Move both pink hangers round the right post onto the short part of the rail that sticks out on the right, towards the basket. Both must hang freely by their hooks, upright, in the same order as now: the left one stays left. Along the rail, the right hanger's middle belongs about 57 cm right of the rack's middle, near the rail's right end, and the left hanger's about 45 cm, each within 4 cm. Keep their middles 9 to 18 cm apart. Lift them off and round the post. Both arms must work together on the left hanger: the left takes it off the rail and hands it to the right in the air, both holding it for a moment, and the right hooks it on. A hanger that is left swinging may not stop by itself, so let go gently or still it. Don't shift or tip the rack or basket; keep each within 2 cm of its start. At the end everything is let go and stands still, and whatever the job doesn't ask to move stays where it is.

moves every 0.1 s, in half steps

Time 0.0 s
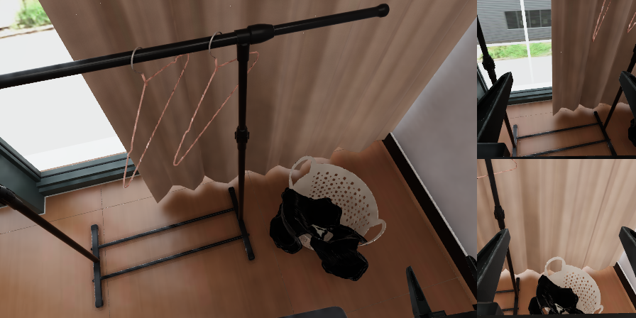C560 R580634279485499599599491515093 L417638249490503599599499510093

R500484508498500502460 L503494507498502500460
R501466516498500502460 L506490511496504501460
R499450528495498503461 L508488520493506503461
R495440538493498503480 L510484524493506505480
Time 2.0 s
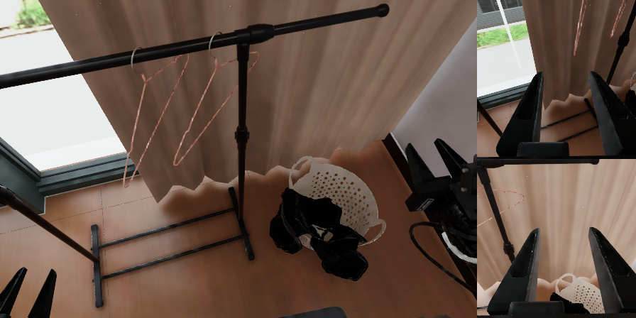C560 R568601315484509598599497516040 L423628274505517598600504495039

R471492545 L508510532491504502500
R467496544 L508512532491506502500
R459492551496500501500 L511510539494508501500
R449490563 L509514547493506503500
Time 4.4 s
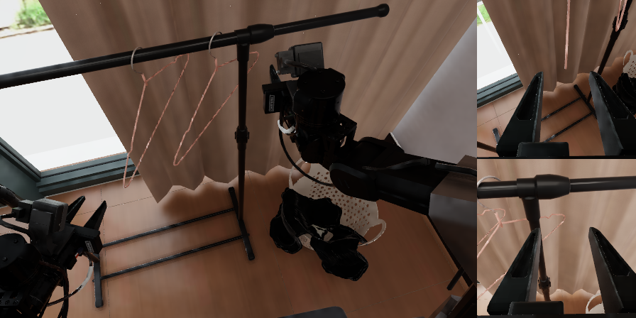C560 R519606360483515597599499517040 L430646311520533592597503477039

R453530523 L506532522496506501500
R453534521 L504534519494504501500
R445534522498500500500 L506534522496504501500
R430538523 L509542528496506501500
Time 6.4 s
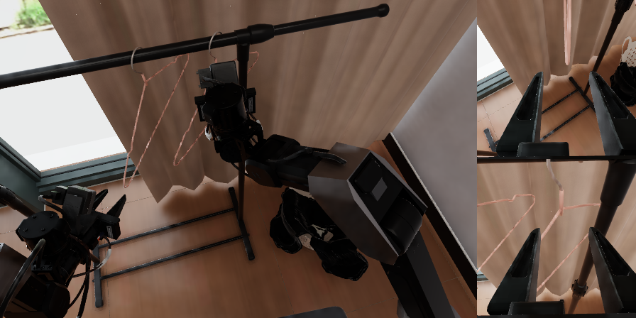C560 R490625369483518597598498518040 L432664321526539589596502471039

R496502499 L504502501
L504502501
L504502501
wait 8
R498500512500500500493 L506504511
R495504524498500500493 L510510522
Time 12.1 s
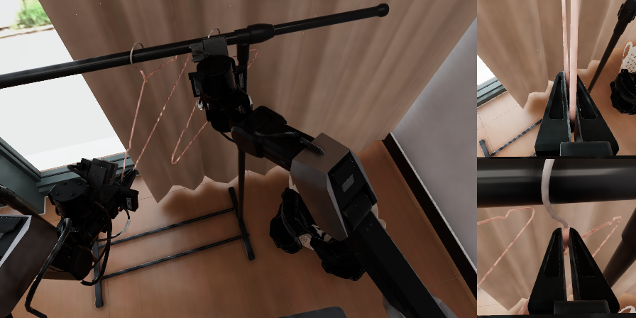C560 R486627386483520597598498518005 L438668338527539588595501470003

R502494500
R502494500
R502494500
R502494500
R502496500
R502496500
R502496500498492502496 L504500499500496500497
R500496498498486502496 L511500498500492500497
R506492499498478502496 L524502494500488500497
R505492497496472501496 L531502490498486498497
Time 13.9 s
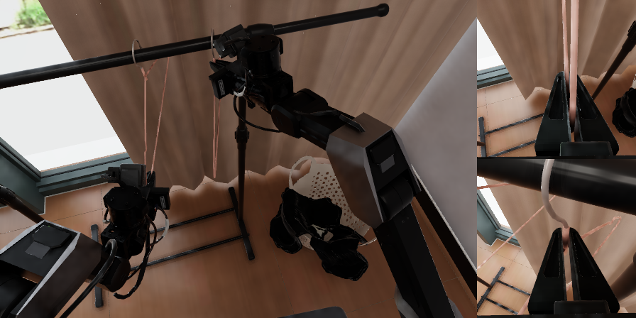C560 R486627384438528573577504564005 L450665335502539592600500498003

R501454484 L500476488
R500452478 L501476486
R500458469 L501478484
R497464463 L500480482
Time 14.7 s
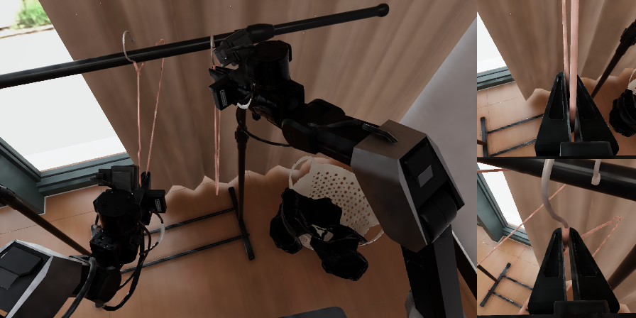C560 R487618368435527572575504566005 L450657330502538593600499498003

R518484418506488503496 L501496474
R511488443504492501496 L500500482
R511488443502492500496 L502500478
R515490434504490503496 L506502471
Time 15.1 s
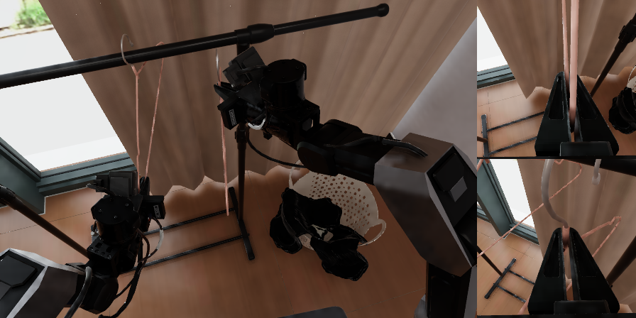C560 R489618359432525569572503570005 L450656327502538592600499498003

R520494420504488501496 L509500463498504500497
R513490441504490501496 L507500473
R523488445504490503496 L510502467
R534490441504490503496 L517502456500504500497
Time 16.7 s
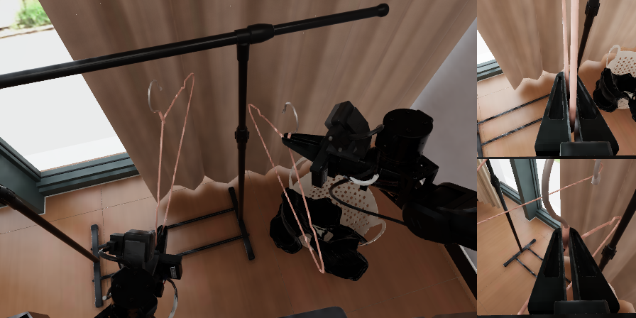C560 R521618328417523551552501585005 L464655299512538592599499488003

R580502518 L535506454498510502497
R553500510 L523504468498506502497
R551500518 L528506473498506502497
R557500523502502500496 L536504472498508502497
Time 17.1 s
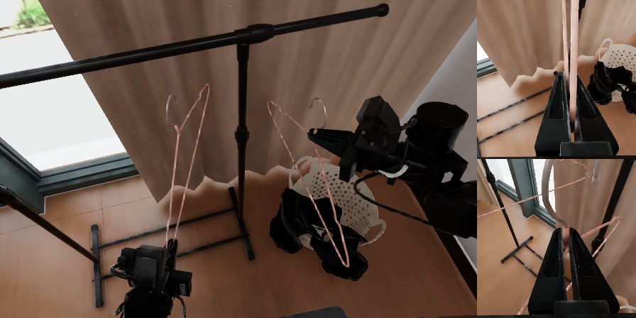C560 R531618331417523551552501585005 L468656293515539591599499485003

R572502538500508500496 L547506468498510502497
R546500527 L532504480500506502497
R544502533498506500496 L536504491500506502497
R549502540500506500496 L544506496500506502497
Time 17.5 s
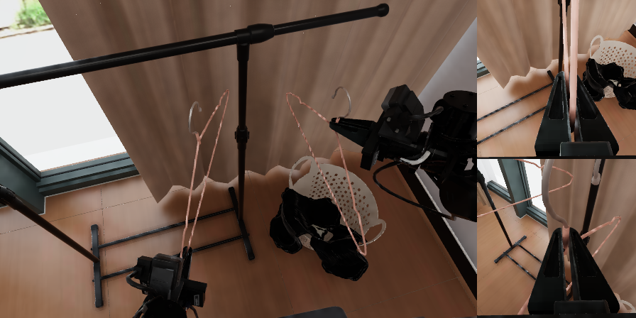C560 R543618338419522554556501583005 L477655289520538590598499479003

R561502551500510500496 L553508498498506502497
R542504535 L535510497
R537504540500506500496 L536508503500504502497
R541502551500506500496 L543508510
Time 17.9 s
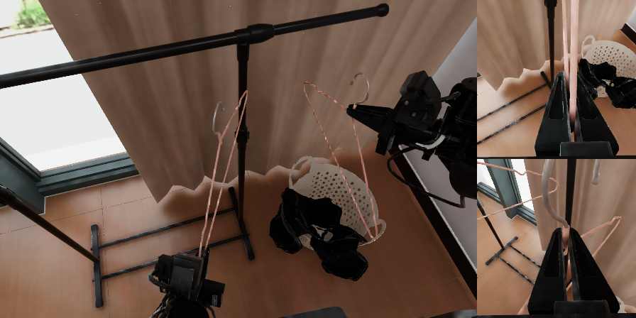C560 R552618346422522558560501580005 L485655290522538590597498476003

R549502563500508500496 L553508512
R532506543498506502496 L535510507497502504497
R524506545498506502496 L535510509
R523504558498506500496 L542508516
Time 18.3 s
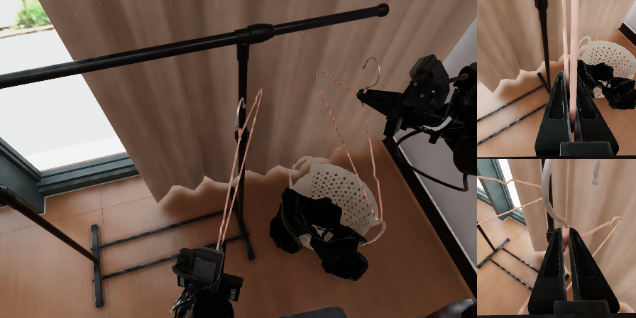C560 R557618354424523561563501578005 L492656292523539589597499476003

R531500571500508500496 L551508518500502502497
R523506551 L535510511
R516508554498506502496 L532510512
R512506563498506502496 L540510516
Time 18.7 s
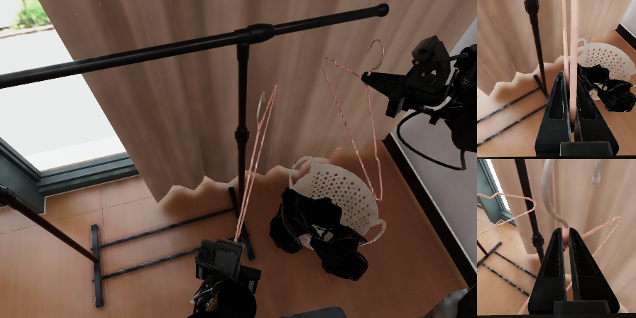C560 R562618367427522564566501575005 L501656296523539589597499475003

R512502576500508500496 L549508520500502502497
R508508554 L534510513
R502508553498504500496 L532512514
R498504561498506500496 L536510515
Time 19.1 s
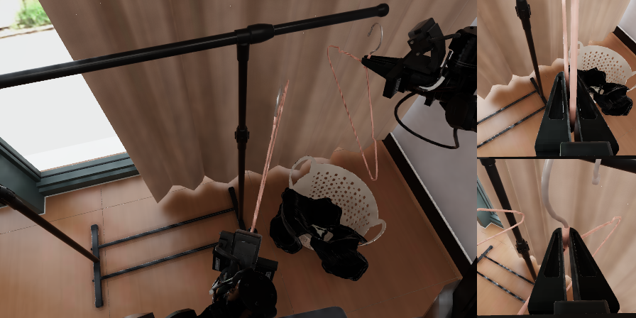C560 R564618379430523568570501571005 L508656299524539589597499475003

R494500562 L538510515
R494506552500502502496 L530510512
R496508532 L517510505
R495506526498502500496 L513510505
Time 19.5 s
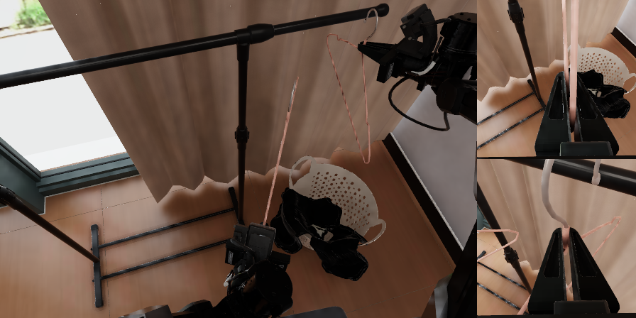C560 R564619388432523569571501570005 L513656302524539589597499474003

R493502525 L515508505
R491498525502502500496 L515508505
R494500519 L511510504
R493502515 L510510502
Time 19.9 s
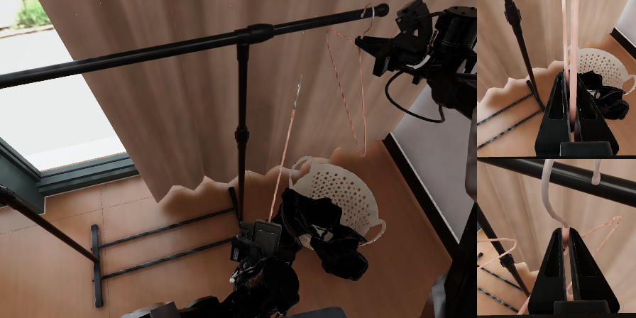C560 R563618392433522570572500569005 L515657303524539589597499474003

R495500515 L510508502
R495500517498502502496 L510508502
R495500517 L510508502
R494500511 L506508501
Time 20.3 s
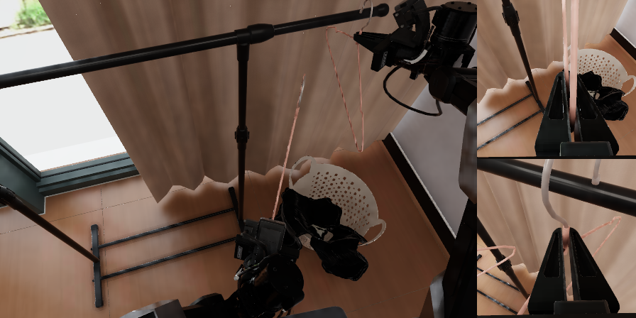C560 R563618395433522571573501568005 L517657304524539589597499474003

R495500505 L504508499
L500508498
L500508498
R496498499 L500506498
R496498499 L500506498
L500506498
L501508496
L500508498
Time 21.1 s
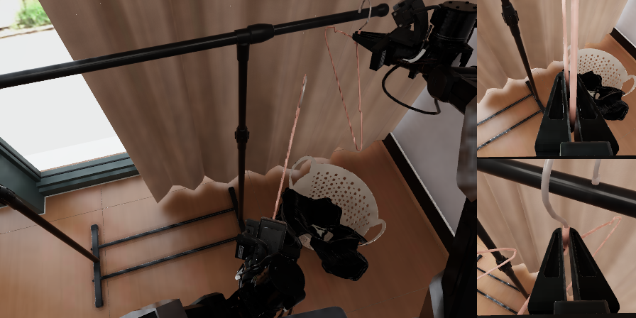C560 R563618395433523571573501568005 L517657304524539589597499474003

L500506498
L498504498
L498504498
L500506498
L500506498
L498506498
L498504498
L500504498
L500506498
L500506498
L500504498
L500504498
L500504498
L500504498
L500504498
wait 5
R501504516
R500508533
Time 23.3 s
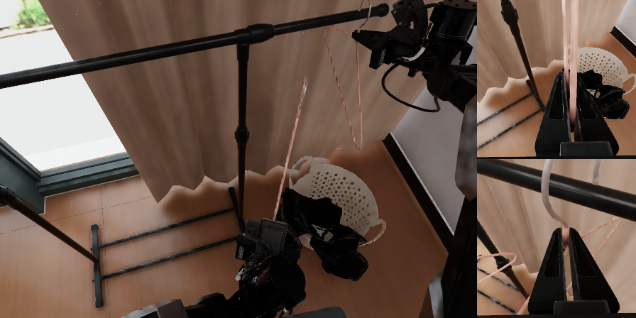C560 R562618397433522571573501568005 L517657304524539589597500474003

R498518540500500502496
R498530542
R499538536
R498538530
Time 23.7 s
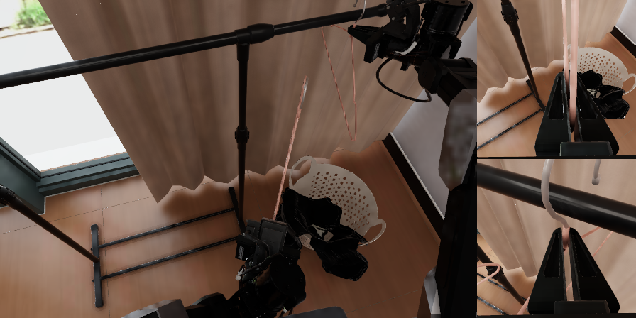C560 R562621404433522571573502568005 L517657304524539589597500474003

R499528516
R500524512
R500520510
R500518510
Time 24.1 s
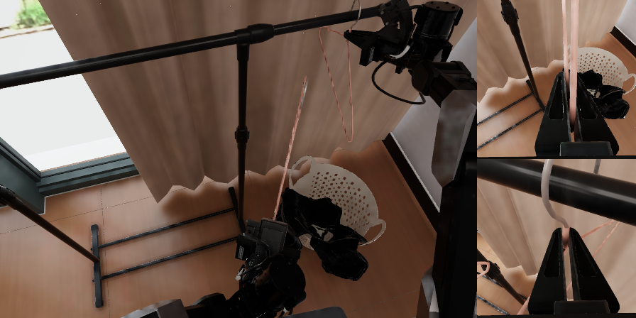C560 R562626406433522571573503568005 L517657304524539589597500474003

R501512506
R501512504
R500514502
R500516502
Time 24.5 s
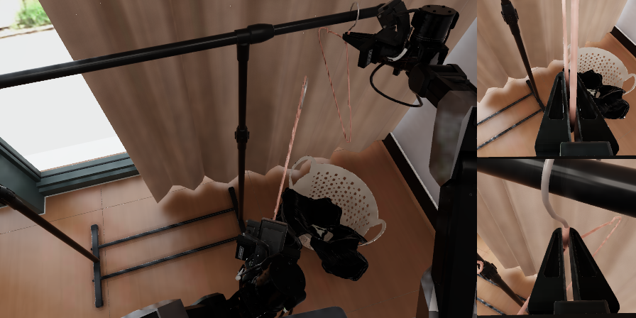C560 R562629407433522571573502568005 L517657304524539589597500474003

R500518502
R500514500
R500510500
R500506500
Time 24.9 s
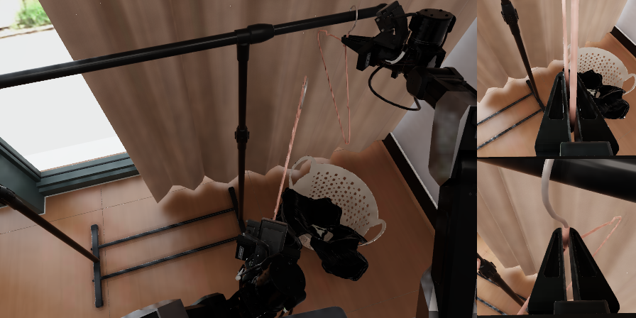C560 R562631407433522571573502568005 L517657304524539589597500474003

hold
hold
hold
R500500500500500500520
R500500500500500500520
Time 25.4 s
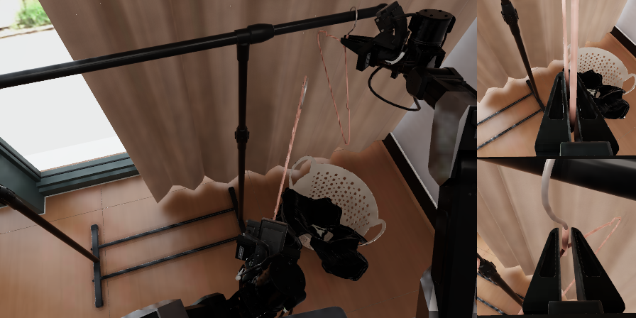C560 R562631407433522571573502568016 L517657304524539589597500474003

R500500500500502500514
hold
hold
hold
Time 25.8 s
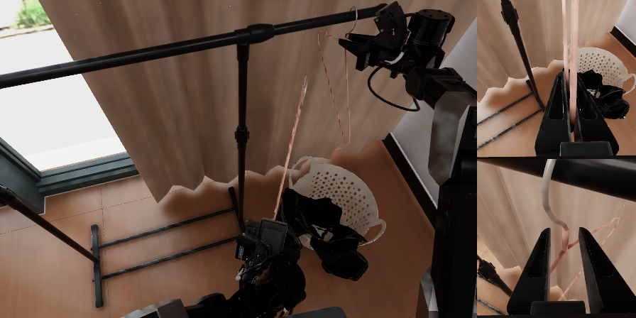C560 R562631407433522571573502568023 L517657304524539589597500474003

hold
R511498486
R519494473
R524484450502502500514
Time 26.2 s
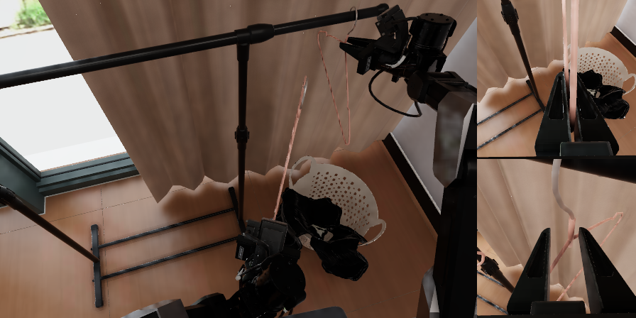C560 R563631404434523571574503568026 L517657304524539589597500474003

R531474435504506501514
R524472441502506500508
R510470439502508498500
R503472431504510499500
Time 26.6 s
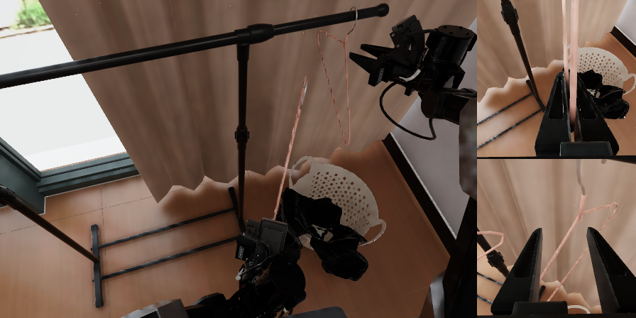C560 R567628393437522575577502564037 L517657304524539589597500474003

R500476425502510500500
R492472425504512501500
R486474424504512499500
R480476423504510499500
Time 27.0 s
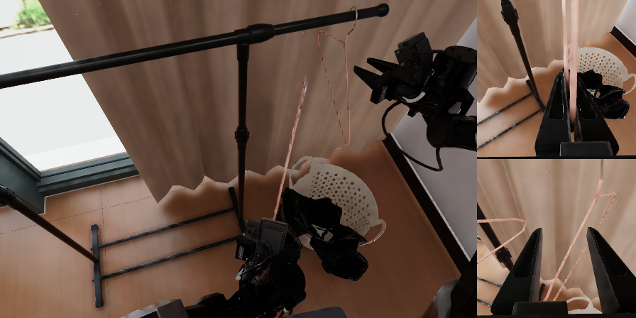C560 R566625379445521581583501556037 L517657304524539589597500474003

R478474424504512499500
R474474426504512499500
R472476425504510501500
R471478427504510501500
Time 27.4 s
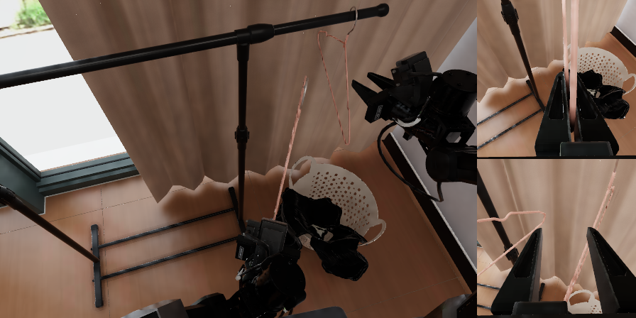C560 R561622366453520586588500548037 L517657304524539589597500474003

R467480428504512499500
R464478432506510499500
R458478431506508501500
R456480432504510501500
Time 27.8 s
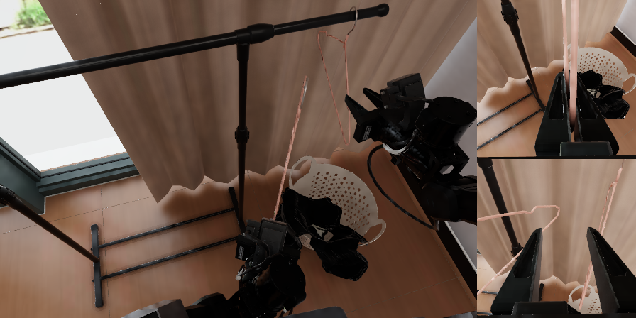C560 R555619353462518591592498539037 L517657304524539589597500474003

R453482436504510499500
R451482439504508499500
R446486441502506500500
R444488442502506500500
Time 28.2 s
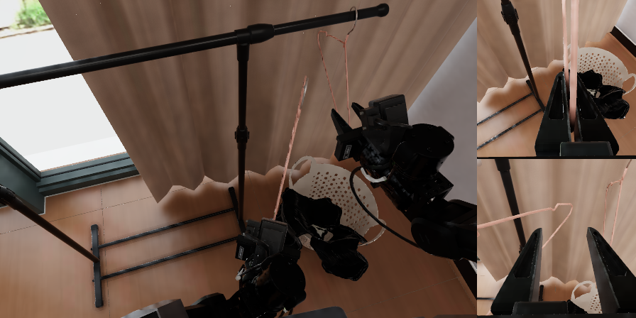C560 R546616342471516594595497530037 L517657304524539589597500474003

R443490446502506500500
R444494452502504500500
R451496460500504500500
R459498470
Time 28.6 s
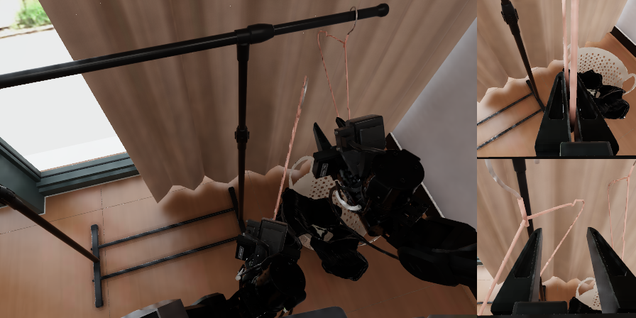C560 R538615334476514596597497525037 L517657304524539589597500474003

R475500483
R480498490500500500500
R480498490500504498500
R476498489
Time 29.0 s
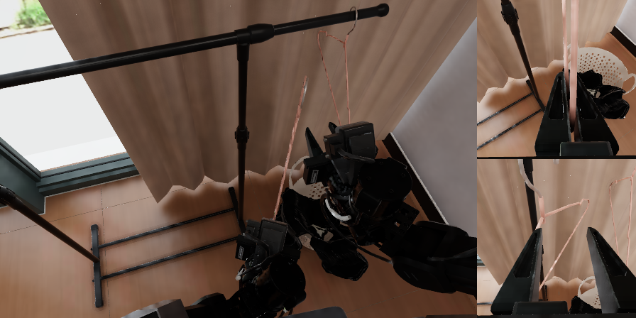C560 R534614331477514596597497523037 L517657304524539589597500474003

R480500490500500500500
R483502493
R483500493500502500500
R483500495
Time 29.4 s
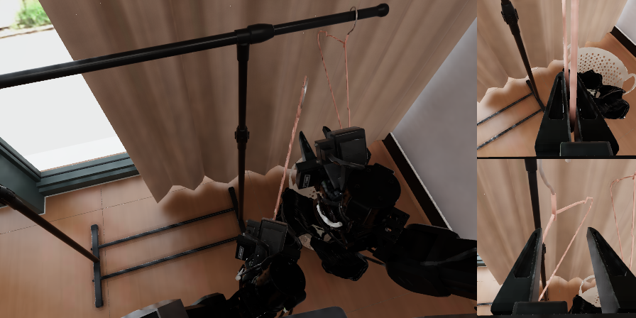C560 R531614329479514597598497522037 L517657304524539589597500474003

R483500495
R490500498
R494500501
hold
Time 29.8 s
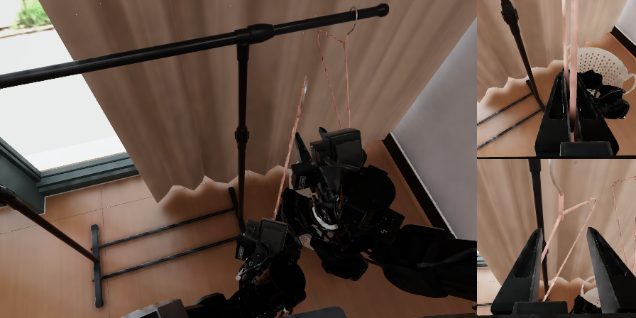C560 R530614329478514597597497522037 L517657304524539589597500474003

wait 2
R495504517500500498496
R492506531
R488510549
R487510559
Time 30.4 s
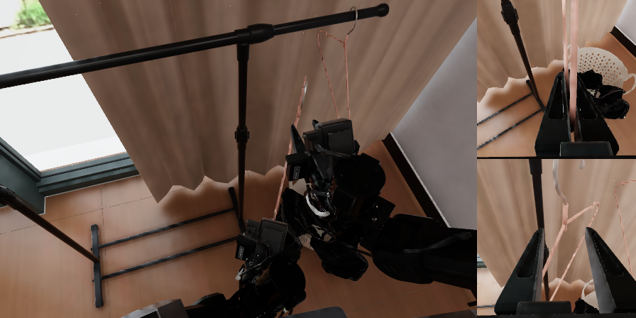C560 R527614334478514597597497523034 L517657304524539589597500474003

R489510555
R493510547
R497506528500502498485
R500502512500502500485
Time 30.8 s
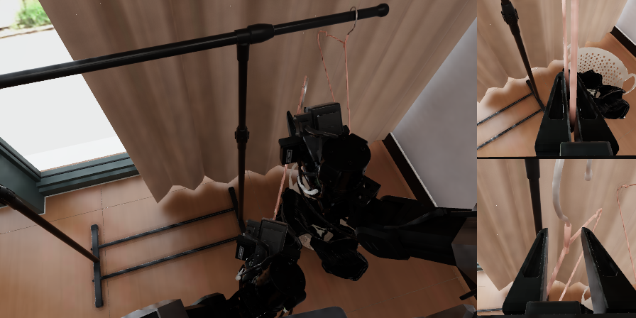C560 R526616341479514597598496522024 L517657304524539589597500474003

R500500502500500500492
hold
hold
hold
R500498502500500500481
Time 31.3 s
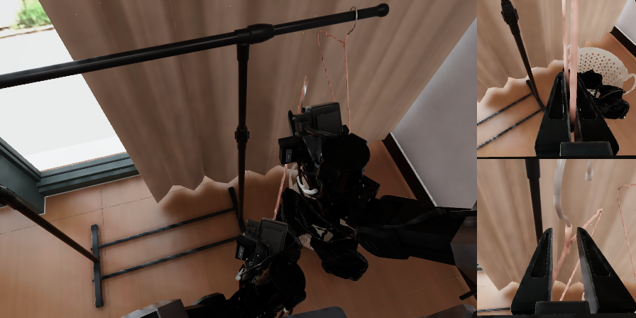C560 R526616341479514597598496522020 L517657304524539589597500474003

R500498502500500500481
R500498502500500500494
hold
hold
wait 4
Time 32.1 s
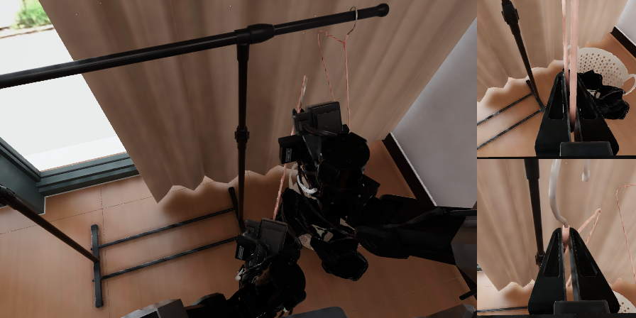C560 R526616342479514597598496521005 L517657304524539589597500474003

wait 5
L500500500500500500525
L500500500500500500525
L500500500498500498517
hold
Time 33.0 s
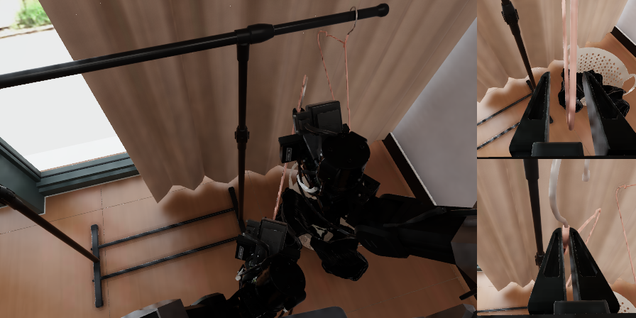C560 R526616342479514597598496521005 L517657304524539589597500474027

hold
hold
hold
R504500513 L494494487500500500511
R507498528 L491488474500500500511
